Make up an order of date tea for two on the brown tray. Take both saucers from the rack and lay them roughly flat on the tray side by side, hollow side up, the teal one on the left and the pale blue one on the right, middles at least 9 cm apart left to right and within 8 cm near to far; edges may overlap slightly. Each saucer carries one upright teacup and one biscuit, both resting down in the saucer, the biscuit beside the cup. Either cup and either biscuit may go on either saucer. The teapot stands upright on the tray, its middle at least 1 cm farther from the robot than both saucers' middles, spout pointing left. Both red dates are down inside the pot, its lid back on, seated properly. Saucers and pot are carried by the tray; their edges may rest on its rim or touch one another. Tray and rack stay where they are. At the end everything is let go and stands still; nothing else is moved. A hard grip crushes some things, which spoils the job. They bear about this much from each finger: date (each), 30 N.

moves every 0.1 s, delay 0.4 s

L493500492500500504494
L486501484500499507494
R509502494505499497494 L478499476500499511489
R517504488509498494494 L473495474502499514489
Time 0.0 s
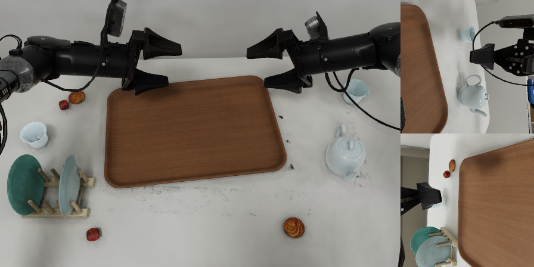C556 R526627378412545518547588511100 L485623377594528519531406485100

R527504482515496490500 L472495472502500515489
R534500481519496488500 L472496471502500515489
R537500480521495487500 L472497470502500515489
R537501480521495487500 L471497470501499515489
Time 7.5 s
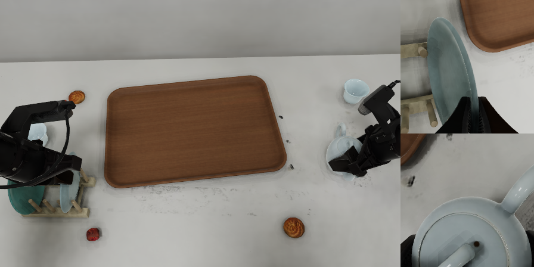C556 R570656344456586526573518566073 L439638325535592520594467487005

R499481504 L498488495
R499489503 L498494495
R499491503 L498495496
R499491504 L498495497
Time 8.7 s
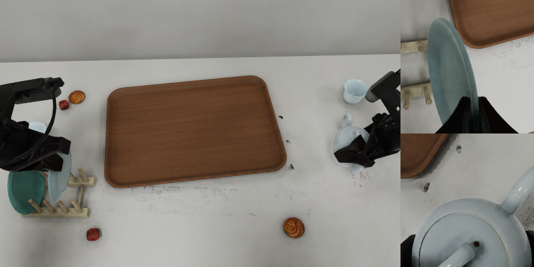C556 R570647344456586525573518566073 L439625324534592520594468487005

L521495507505509507500
L531492511508513511500
L534490516511514513500
L536494518511515513500
L537499519511515514500
L538506519511515514500
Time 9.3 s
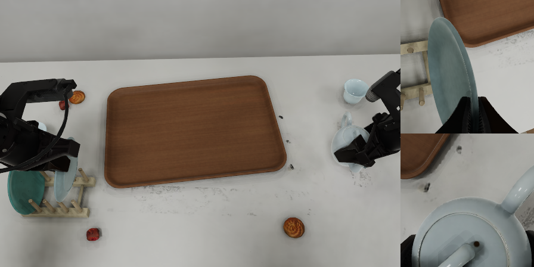C556 R570647344456586525573518566073 L443624324532593519594472479005

L538509519511515514500
L538512519511515513500
L538514519511515513500
L538516518511515513500
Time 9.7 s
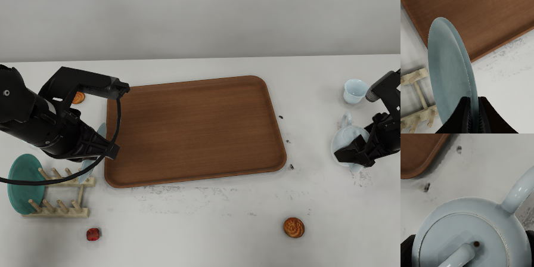C556 R570647344456586525573518566073 L456621328522594525591490460005

L538517518511516513500
L538518518511516513500
L539518518511516512500
L539519517511516512500
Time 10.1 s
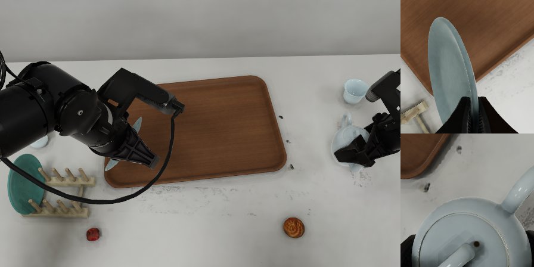C556 R570647344456586525573518566073 L469625332512594533582509443005

L539519516511516512500
L539519516511517513500
L539519516510517513500
L540519516510517513500
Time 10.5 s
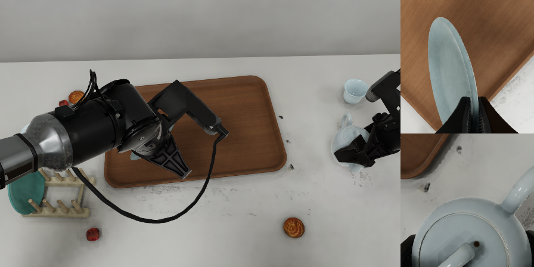C556 R570647344456586525573518566073 L481631337504591541567528432005

L539520515510516513500
L538520514510516513500
L536520514510516513500
L536520514510516513500
